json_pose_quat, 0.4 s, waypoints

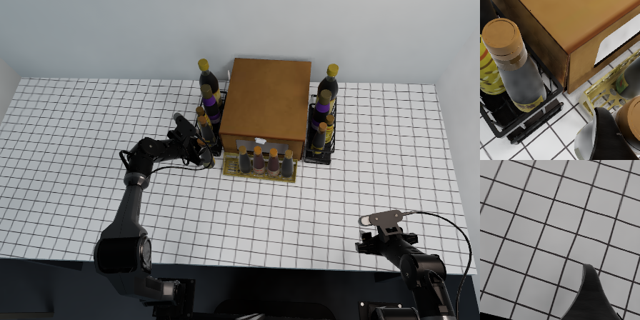R 205 -251 178, 50 15 -85, 26 -96 -1, 50. L 423 246 211, 52 -43 -73, -64 -77 0, 25. Camera -6 2 1029, 42 13 -90, 11 -99 -10
{"right": {"position": [0.205, -0.251, 0.178], "rotation": [0.041, -0.955, -0.126, -0.267], "gripper": 0.050}, "left": {"position": [0.423, 0.246, 0.211], "rotation": [0.123, 0.875, -0.317, 0.344], "gripper": 0.025}}

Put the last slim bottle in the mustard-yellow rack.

{"left": {"position": [0.437, 0.188, 0.197], "rotation": [0.182, 0.811, -0.448, 0.329], "gripper": 0.000}}
